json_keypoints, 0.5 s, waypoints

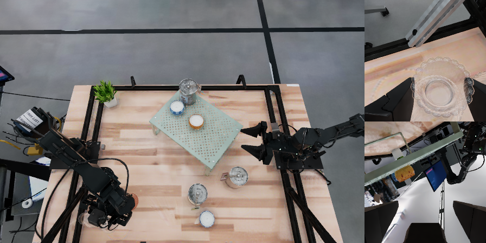R 9 -213 216, 18 98 -5, -88 18 44, 80. L -277 302 82, -65 24 -72, 35 94 0, 38. Camera -255 10 934, 42 1 -91, 0 -100 0
{"right": {"points": [-12.4, -331.0, 221.9, 53.0, -222.1, 194.2, -34.8, -204.0, 238.0]}, "left": {"points": [-198.5, 272.8, 168.4, -266.7, 329.3, 82.4, -286.8, 274.8, 82.2]}}

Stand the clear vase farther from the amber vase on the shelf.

{"left": {"points": [-172.0, 222.3, 297.8, -256.4, 213.8, 212.4, -252.1, 194.3, 212.3]}}
